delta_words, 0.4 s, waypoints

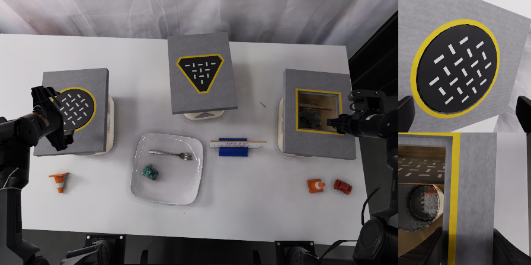R 435 709 236, 3 94 34, 100 0 -10, 45. L -383 631 242, -12 84 53, -21 -54 81, 99. Camera 859, -1 96 29, 100 1 0

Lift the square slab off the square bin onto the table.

R left 1 up 19 near 1 close 45 L right 0 tipaway 0 open 1
